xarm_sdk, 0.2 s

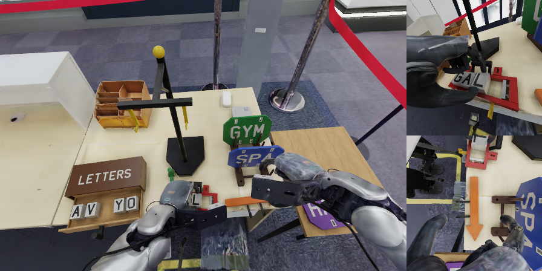R 395 -198 170, 0 32 -95, 100 6 2, 77, tips 72 59 132, 64 161 132, 38 110 68, 21 117 74, -1 120 70. L 393 2 35, 4 -30 -95, -100 7 -6, 32, tips 54 -109 131, 45 -158 139, 17 -115 74, -1 -124 83, -22 -128 77. Camera 227 -36 638, 58 0 -82, -4 -100 -3
right.set_servo_cartesian([395.4, -197.9, 170.4, 178.9, -18.5, 93.9])
right.set_gripper_position(630)
right.move_thumb(71.8, 58.6, 132.4)
right.move_index(64.3, 161.5, 131.9)
right.move_middle(37.6, 110.2, 68.0)
right.move_ring(20.6, 116.6, 74.0)
right.move_little(-0.9, 119.9, 69.7)
left.set_servo_cartesian([393.1, 1.9, 34.7, -176.3, -17.3, -94.8])
left.set_gripper_position(258)
left.move_thumb(54.1, -108.8, 131.1)
left.move_index(45.2, -158.4, 139.0)
left.move_middle(16.9, -115.4, 74.2)
left.move_ring(-0.8, -124.4, 83.5)
left.move_little(-22.3, -127.9, 77.2)

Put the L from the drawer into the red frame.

right.set_gripper_position(639)
right.move_thumb(71.8, 58.7, 132.5)
right.move_index(64.3, 161.8, 131.9)
left.set_servo_cartesian([390.4, 4.5, 30.6, -176.4, -17.2, -94.9])
left.set_gripper_position(0)
left.move_thumb(54.1, -108.1, 131.4)
left.move_index(45.1, -157.8, 138.9)
left.move_ring(-0.8, -124.4, 83.4)
